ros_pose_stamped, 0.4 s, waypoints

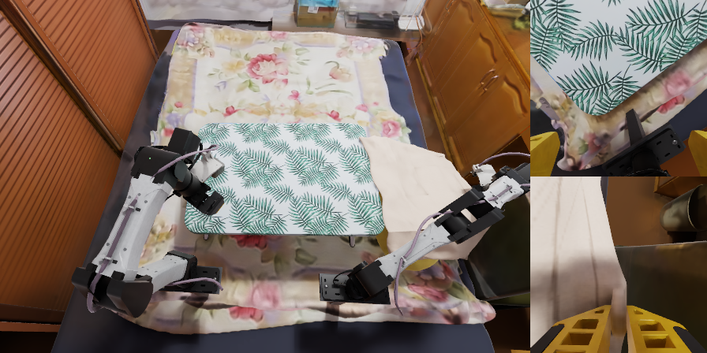R 359 -770 272, 34 -31 -89, 11 -92 37, 9. L 189 202 503, 20 -15 -97, -57 -82 1, 93. Camera -140 8 1198, 50 3 -87, 6 -100 0
right_pose: {position: {x: 0.3591, y: -0.7699, z: 0.2717}, orientation: {x: 0.967, y: 0.087, z: 0.161, w: 0.175}}
right_gripper: {position: 0.0090}
left_pose: {position: {x: 0.1893, y: 0.2016, z: 0.5025}, orientation: {x: 0.946, y: -0.297, z: 0.118, w: 0.041}}
left_gripper: {position: 0.0935}

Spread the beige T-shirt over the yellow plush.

right_pose: {position: {x: 0.3544, y: -0.7654, z: 0.2535}, orientation: {x: 0.969, y: 0.087, z: 0.158, w: 0.166}}
right_gripper: {position: 0.0331}
left_pose: {position: {x: 0.1894, y: 0.2015, z: 0.5025}, orientation: {x: 0.946, y: -0.298, z: 0.119, w: 0.042}}
left_gripper: {position: 0.0940}
